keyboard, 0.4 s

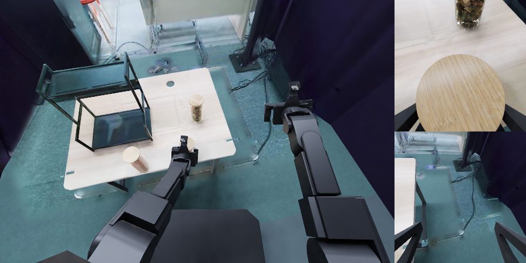R 296 522 385, 11 55 83, 99 -15 -3, 99. L -62 744 311, 10 64 76, 99 -1 -12, 65. Base. Camera 790, -2 88 47, 100 2 0

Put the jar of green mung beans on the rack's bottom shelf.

L> a21 r20 w2 k2 q1 j1 x41
